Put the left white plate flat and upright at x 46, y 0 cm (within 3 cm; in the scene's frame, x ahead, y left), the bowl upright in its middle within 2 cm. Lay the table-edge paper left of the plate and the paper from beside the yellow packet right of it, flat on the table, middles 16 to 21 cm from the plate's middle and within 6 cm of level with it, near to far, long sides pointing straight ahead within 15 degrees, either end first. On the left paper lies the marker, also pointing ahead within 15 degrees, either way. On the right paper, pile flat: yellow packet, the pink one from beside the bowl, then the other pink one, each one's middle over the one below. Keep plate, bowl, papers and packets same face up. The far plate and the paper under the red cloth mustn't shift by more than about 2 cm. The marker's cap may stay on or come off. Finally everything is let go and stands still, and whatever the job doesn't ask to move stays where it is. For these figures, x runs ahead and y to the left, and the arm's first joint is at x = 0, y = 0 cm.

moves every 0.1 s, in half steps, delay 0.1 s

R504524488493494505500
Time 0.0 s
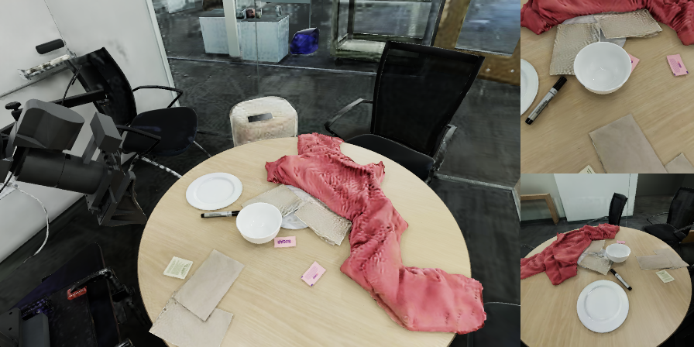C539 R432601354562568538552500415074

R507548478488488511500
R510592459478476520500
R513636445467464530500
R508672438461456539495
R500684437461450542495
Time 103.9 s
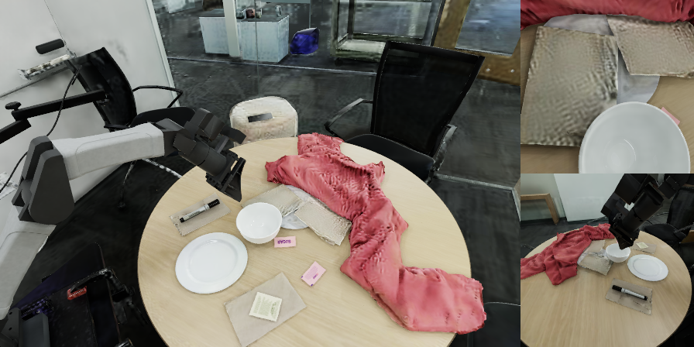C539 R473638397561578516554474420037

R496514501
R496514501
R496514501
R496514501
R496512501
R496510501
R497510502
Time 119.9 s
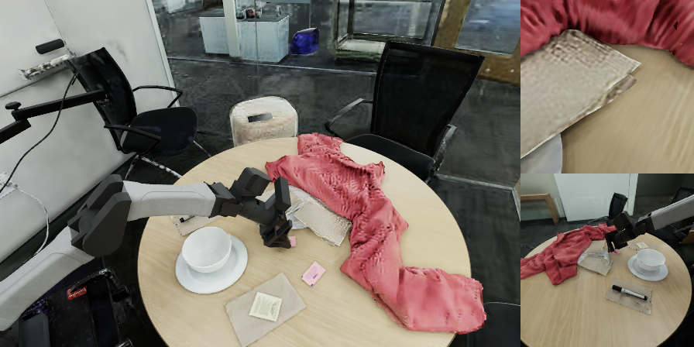C539 R507668385579562502501502400063

R494524487494504502500
R498508489494504499500
R499504491
R499504491
R499504491
R499504491
R499504491
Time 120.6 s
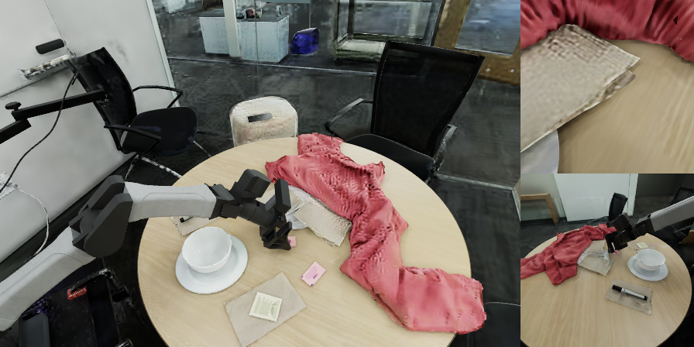C539 R506670384578562501501500400063

R497504492
R497506495
R496506498
R494506499
R496508501
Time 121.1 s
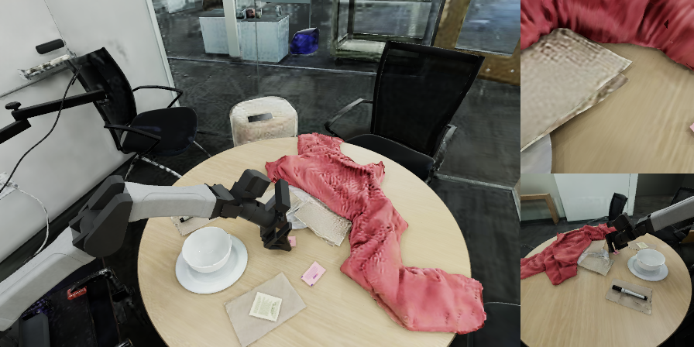C539 R507669383579561499499499400063

R494508499
R494506499
R496506501
R497504499
R497504499
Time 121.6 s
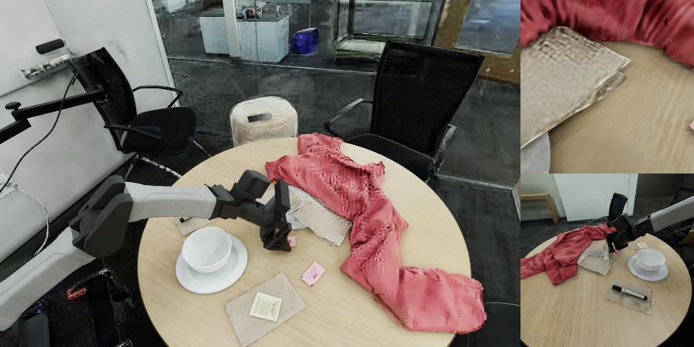C539 R507670383579561498499499400063

R497504499
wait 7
R497506499
R497508499
R496508498
R497508499
R496508501499498503460
R496508501499498503460
R494506502499498503460
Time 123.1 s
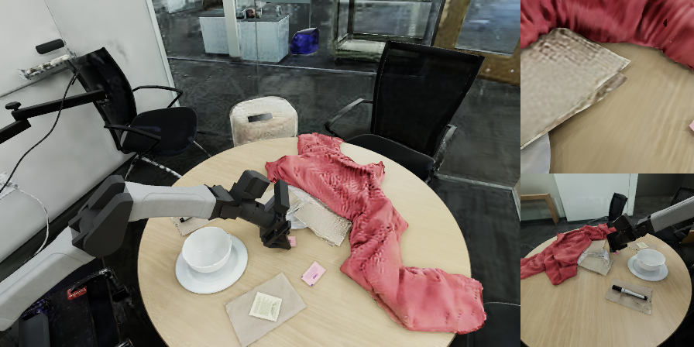C539 R506670383580560498499499400032

R496502498499498503469
R496502498499498503470
R496502501499498503470
R496502501499498503471
R494502502
R496502501
R496502501
R496502501
R496502501
R496502501
R496502501
R497502499
R496502498
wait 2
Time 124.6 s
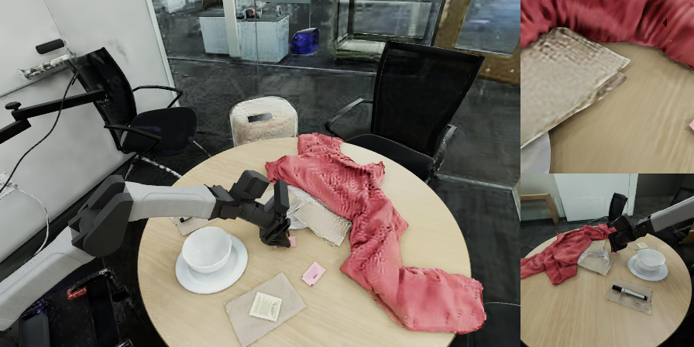C539 R506670383580561498499499400029

hold
hold
R501492502500500500506
R504482502502500499500
R508472504502500496500
R510462508505500494500
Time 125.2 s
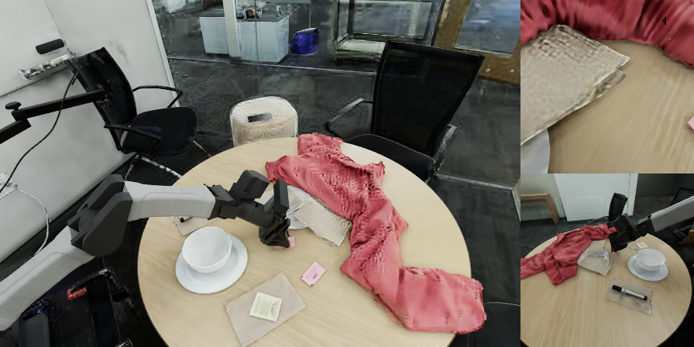C539 R506670383579562498499498400029

R514442510508500490500
R518422512508500487500
R528372512514500478500
R537322511519500468500
R532310483519496468500
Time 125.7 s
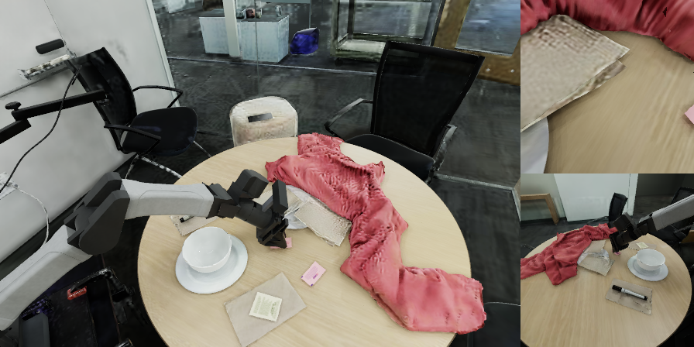C539 R503668382577564499501498400029

R530306452516492467500
R523330421512490472500
R516364404507490475500
R507402401504488481500
R498424406502484482500
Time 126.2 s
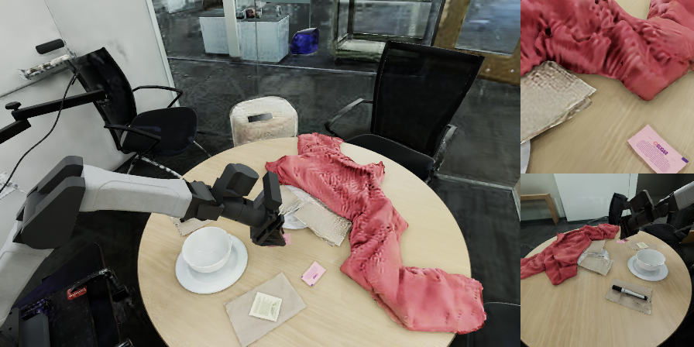C539 R502651367581558505506501400029

R499440413502482482500
R501444417501482480500
R505452419502482479500
R508460419501482477500
R510472440502484482500
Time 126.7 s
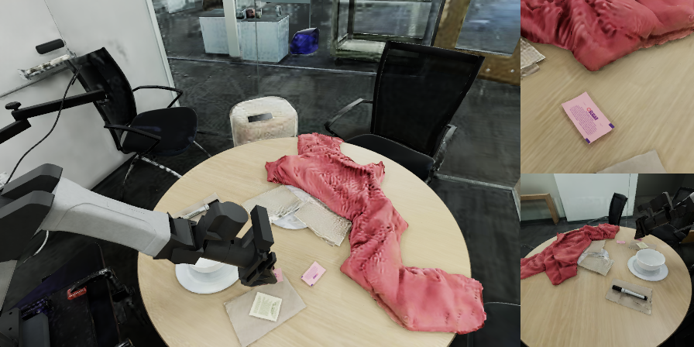C539 R494656343579560512516499401029

R512482458501488487500
R517488486502492489500
R524494500502494489500
R526500506502498492500
R524512503501500494500
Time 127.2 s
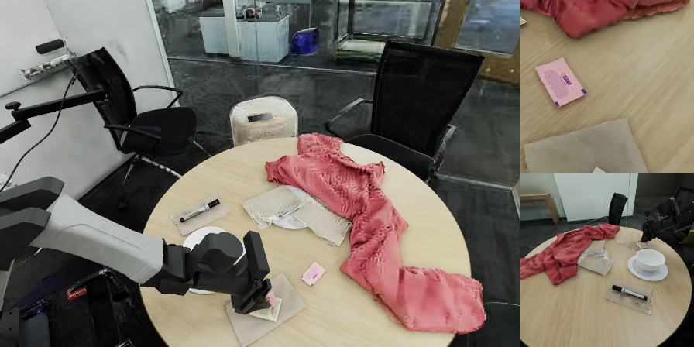C539 R490662337576563516521499402029

R524514503499502496500
R526508502500502493500
R531492503500502490500
R534482503502502489500
R534476503503502486500
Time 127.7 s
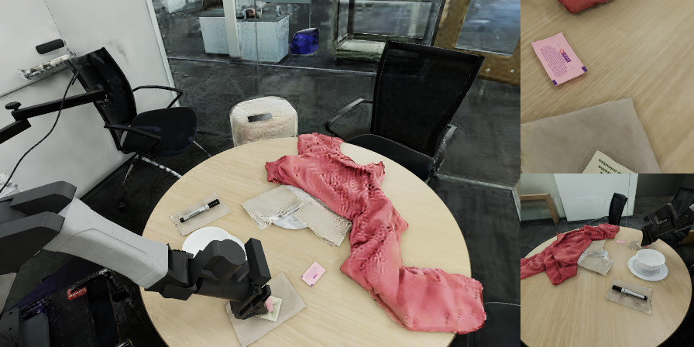C539 R489668337574566516522499403029

R535476505503504486500
R535478505501504487500
R534478503501504487500
R532478500502504489500
R529478500503504491500
R524480503502502492500
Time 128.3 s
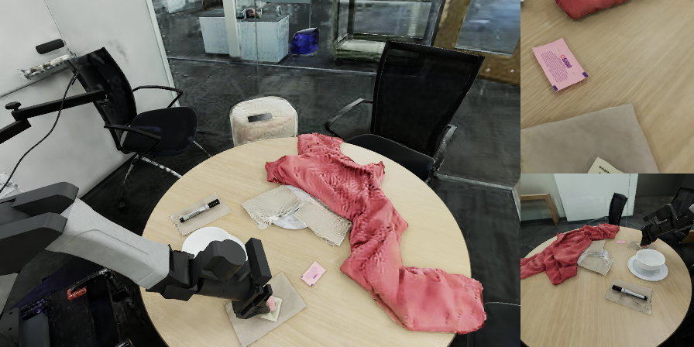C539 R491667337575564517522499403029

R517484503501502494500
R510492500
R503498498
hold
hold
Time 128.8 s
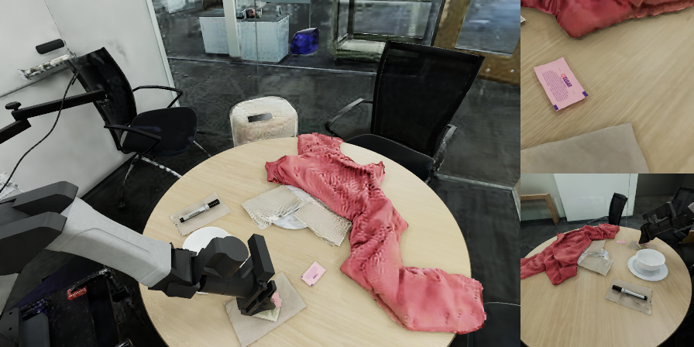C539 R493665338577561517522499402030

hold
R499500498500500500518
R499500498500500500518
R498500501500500500510
hold
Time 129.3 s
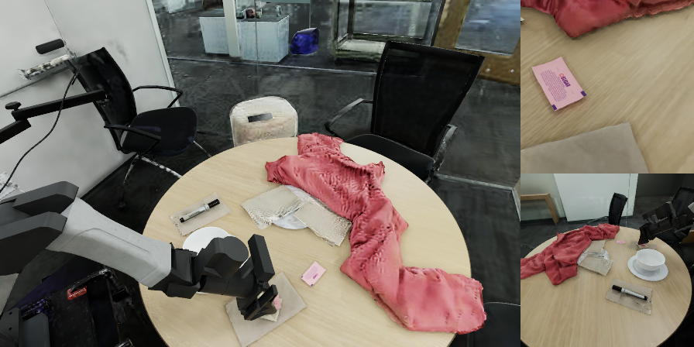C539 R493665338577561516522499402046

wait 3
R506468501501500494500
R514438503504500488500
R527418515501486494500
R538400527498470504500
R555392545495450511505
R565400555496436515505
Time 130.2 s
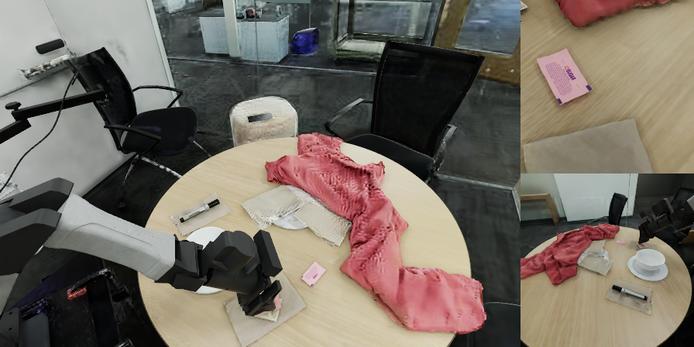C539 R495659340568571520530499405048

R556438556495432521514
R538484552493432529511
R518512536496450519505
R516508523503466501500
R505496514504480495500
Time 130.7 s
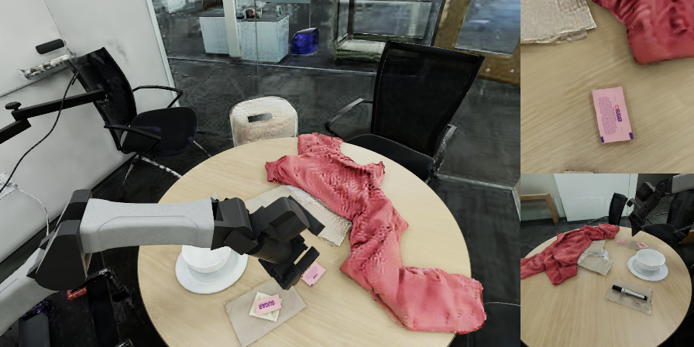C539 R503652347545582535558503419063

R504486509504488495500
R505488507505492497500
R503488505505492497500
R502492503503494498500
hold
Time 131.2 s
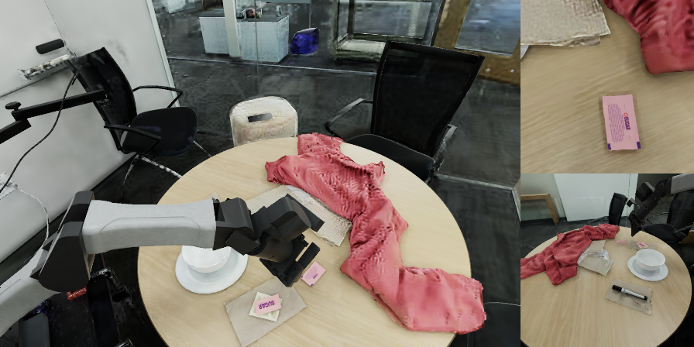C539 R503651348545580539562504422063

hold
hold
hold
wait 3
R529512514507498485500
R558526531513492474500
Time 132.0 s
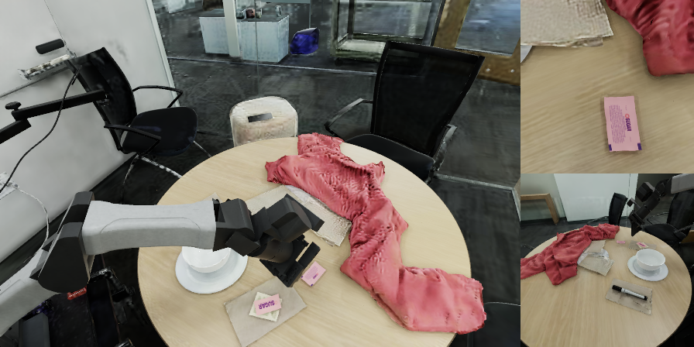C539 R506650349548578541563502422063

R575556545521488464500
R572598552525482466500
R532628539516484489500
R493642522508488512500
R480610509503494515500
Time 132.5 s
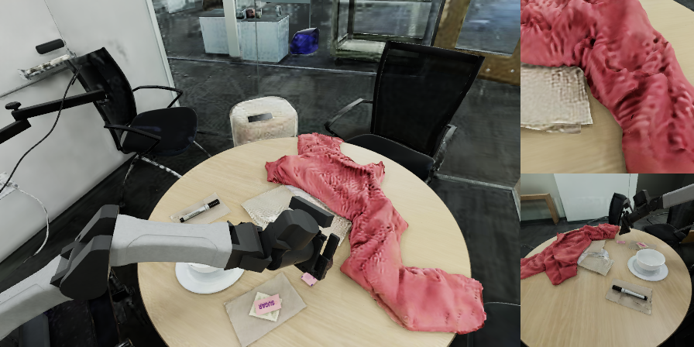C539 R522660357562557554568495427063

R489560505503498508500
R497522502
R496520501502500503500
R493528500
R490534500500500507500
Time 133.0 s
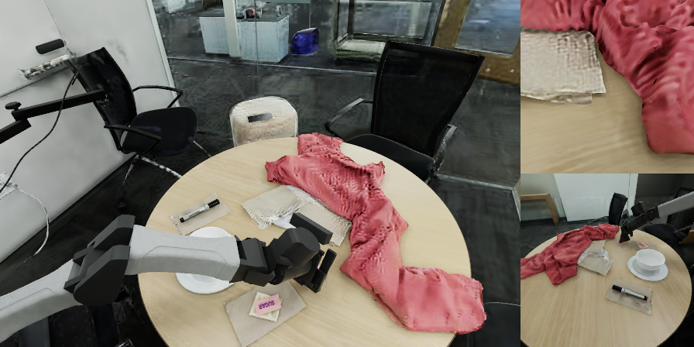C539 R521666358560558556569497428063

R489538498498500508500
R489540498498500508500
R493524500501500504500
R498506501
hold
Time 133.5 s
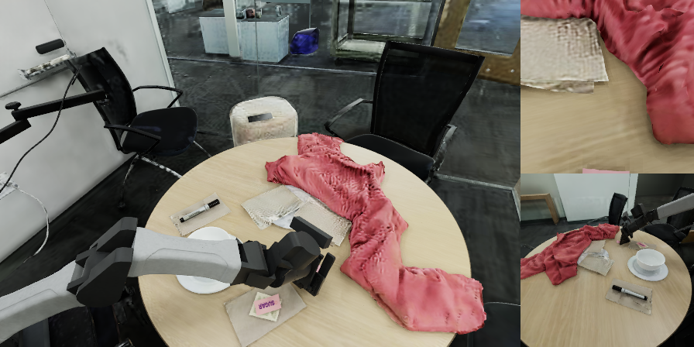C539 R520670357558559555570499428063

hold
R498504501
R497506499
R497506499
R498506501
R499506498
R499506498
R499506498
R498506501
R498504501
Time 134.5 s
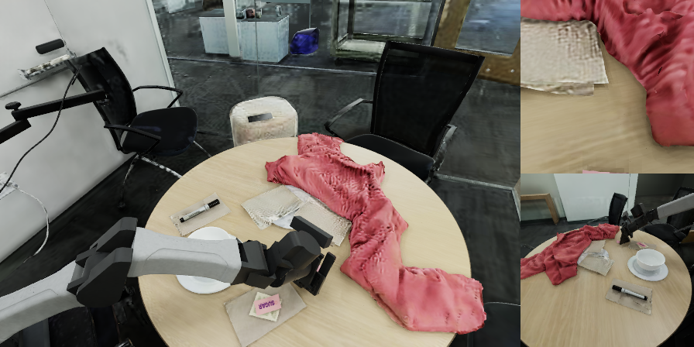C539 R520669357558559556570499428063

hold
hold
hold
R500502500
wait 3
R500504500500500500460
R500502500499500498460
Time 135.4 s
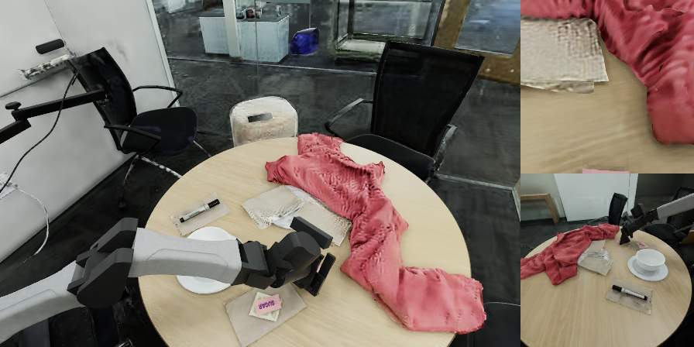C539 R520670357558559556570499428047

R498504501500500500460
R498504501500500500468
R498504501500500500469
R498504501500500500470
R496504501
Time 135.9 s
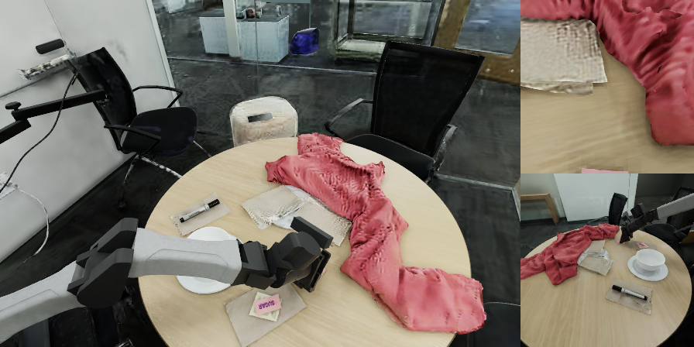C539 R520669357559559556570499428031

R496506501
R494506499
R493506500
R494506499
R496504501
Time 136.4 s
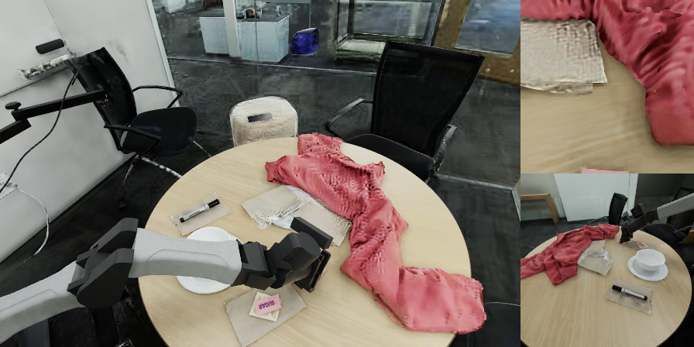C539 R520670357559558556570499428031

R497504499
R496504498
R498502497
R499494498497500499506
R502484499499502498500
R504476499499502496500
R506468498
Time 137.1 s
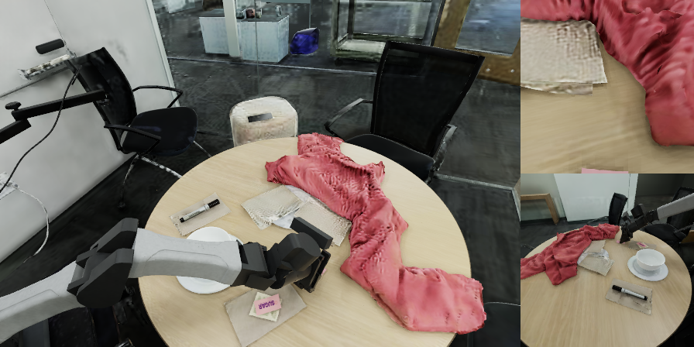C539 R520670357559558556570499428031

R511450498500502493500
R513432498500502490500
R520384501502502482500
R528334502503502473500
R514308488504502471500
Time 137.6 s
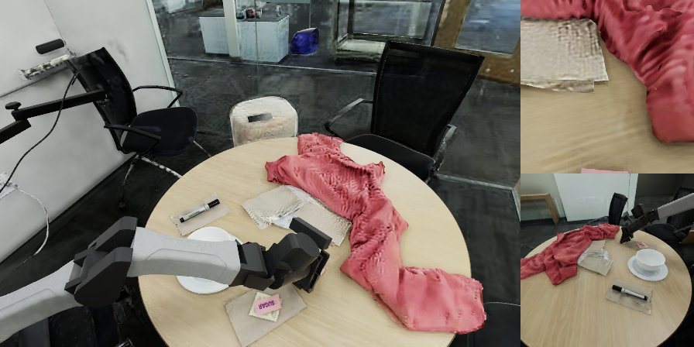C539 R519668357559559556570499428032

R493294473506504469500
R467320459503506473500
R453356445501506480500
R440414434501508487500
R437454434500508490500
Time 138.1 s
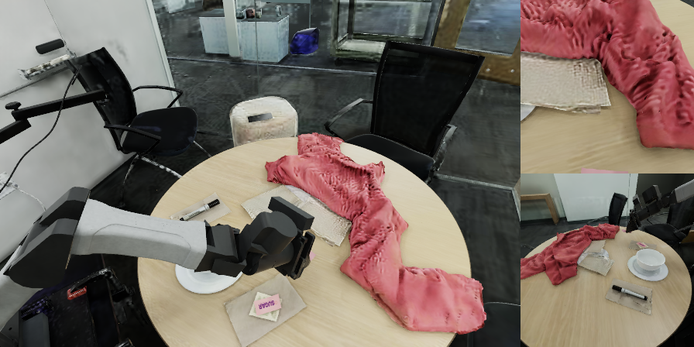C539 R509647350565553555567494426032

R436486439500506493500
R439500447499504491500
R457500462499500491500
R471500472500500493500
R493494486500498493500
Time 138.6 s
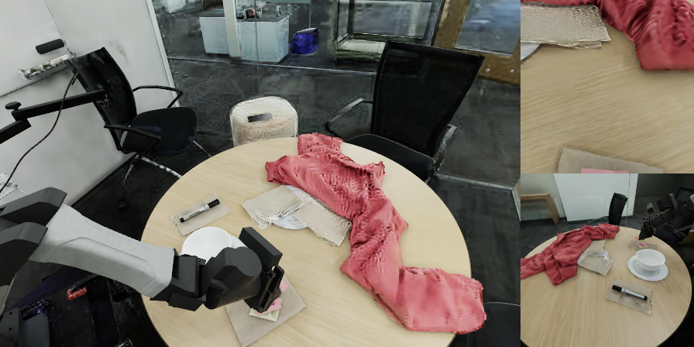C539 R494658340564557551564497423032

R503496493501496494500
R512494499501496494500
R509504499501496497500
R508512497
R506516498500498500500
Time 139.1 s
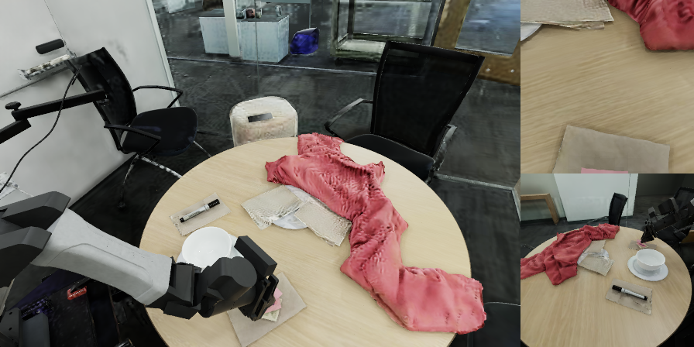C539 R491663339563559551564499423032

R509508499
R511498498
R513492498
R513492498
R513492498
R513492498
R513490498
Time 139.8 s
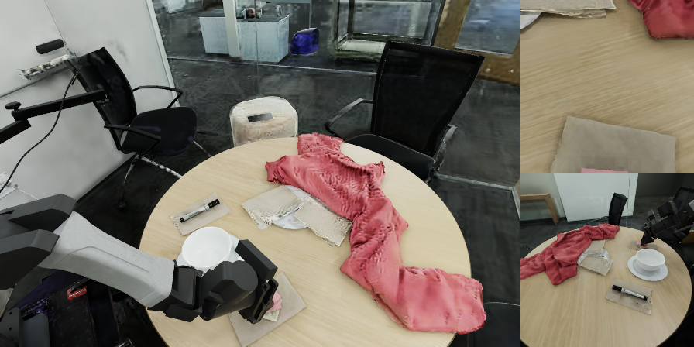C539 R490665339561560551564500423032

R514490500
R513488501
R514486503
R513486501
R511488502
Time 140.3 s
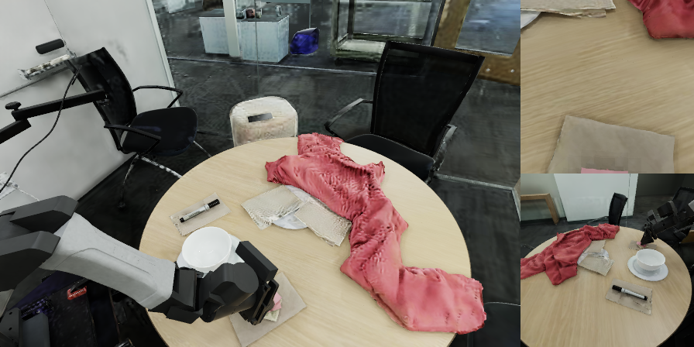C539 R491665338562560551565499424032

R506494501
hold
hold
hold
R500500500500500500518
R500500500500500500518
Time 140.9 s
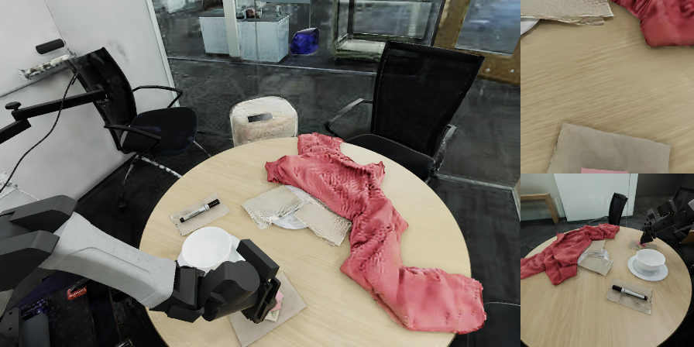C539 R492664339562559552565498424038

R500500500500500500511
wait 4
R506470501501500494500
R513438501501500487500
R493396505500502486500
R471352508499504484500
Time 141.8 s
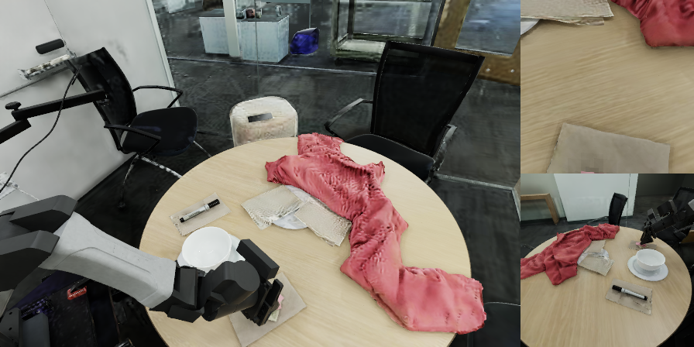C539 R492663339562559552565498424049

R426336512494506492500
R389350516489512502500
R359384522487514514507
R349410521488516521507
R351418513486518522508
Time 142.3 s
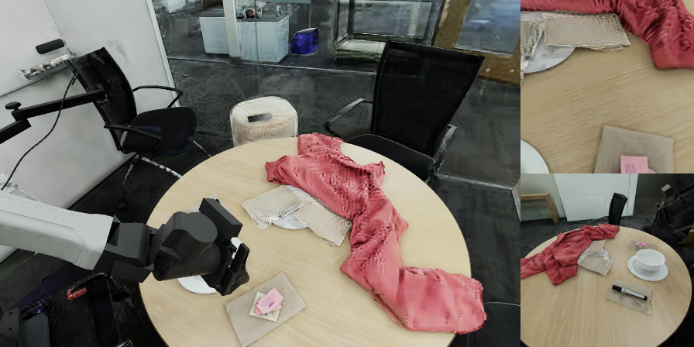C539 R471635342560565547563497422057

R355414508486520519500
R356412510487520516507
R355414508487522516505
R372424505489522515507
R397426503490520510500
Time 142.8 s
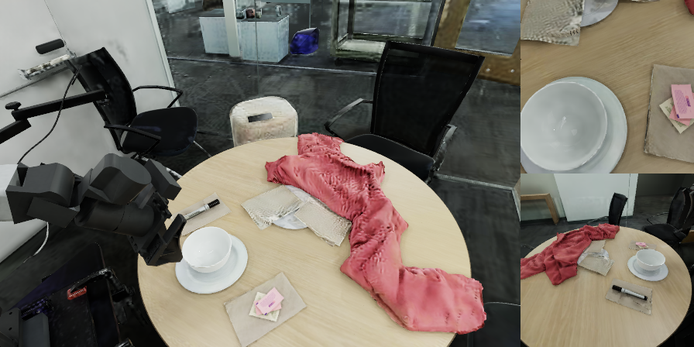C539 R439620345547580536559501419066

R435432501493518500507
R452440501497516495505
R474460498498514494500
R485472496501512494500
R493480493501508494500
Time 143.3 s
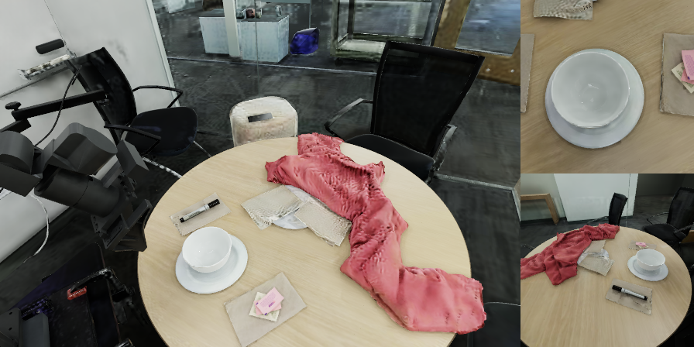C539 R430612346547583530554500416073

R492480496500506493500
R492480496500504493500
R492480496500504493500
R492484496501504494500
R496490498
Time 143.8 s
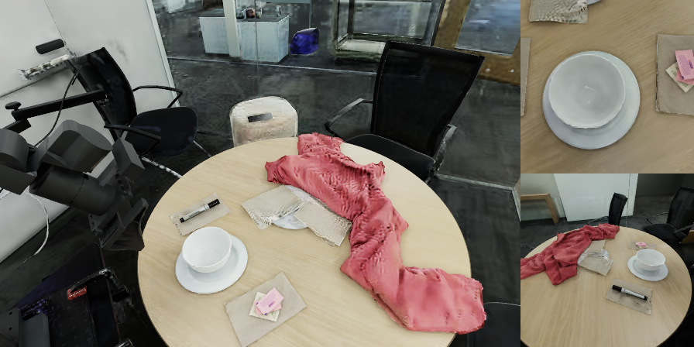C539 R429610346549582529552499414073

hold
hold
hold
hold
hold
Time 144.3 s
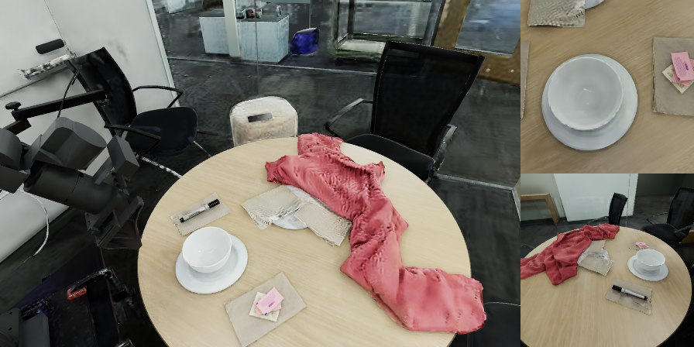C539 R429610346550582529551499414073

hold
hold
hold
hold
hold
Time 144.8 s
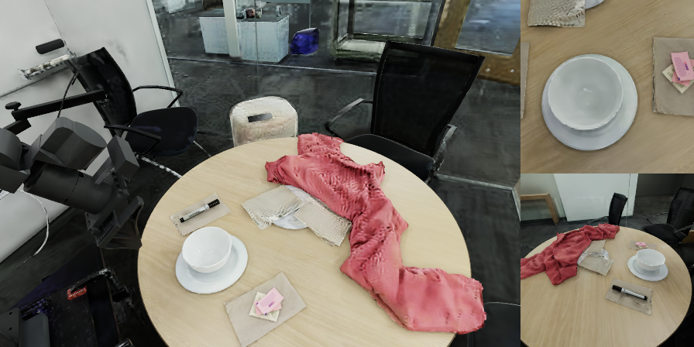C539 R429610346550582529551499414073

hold
hold
hold
hold
hold
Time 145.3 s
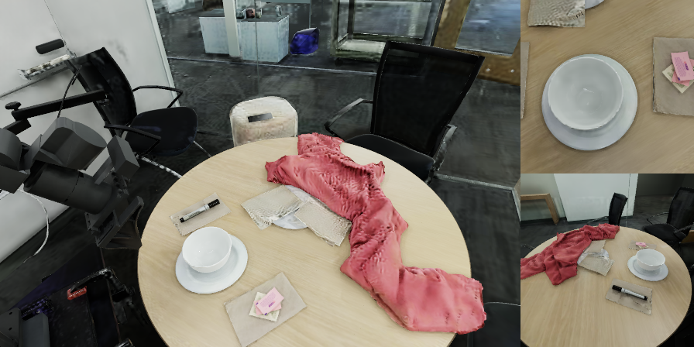C539 R429610346550582529551499414073

done
